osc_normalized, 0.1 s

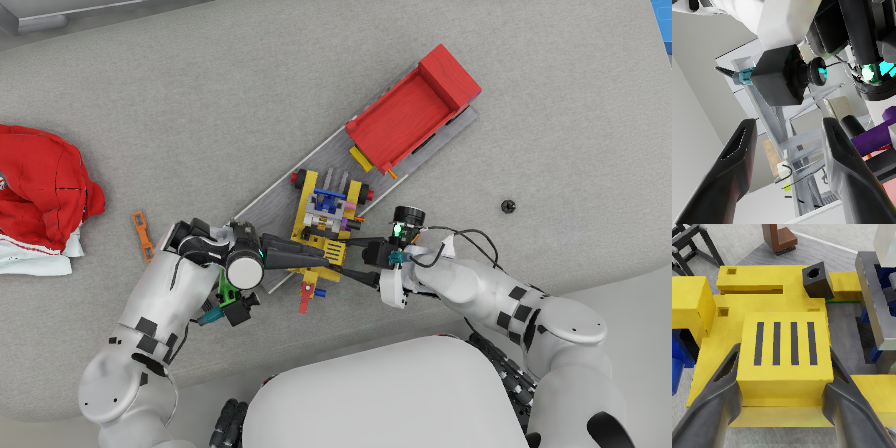R 249 -9 51, 39 86 -32, 90 -43 -7, 30. L 243 21 154, -32 -92 -22, 42 7 -90, 30. Camera 204 9 1023, 9 -3 -100, -22 -97 1

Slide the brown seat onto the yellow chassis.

[0.000, 0.000, 0.000, 0.000, 0.000, 0.000, 1.00, -0.016, 0.017, -0.066, 0.191, -0.148, -0.156, -0.45]
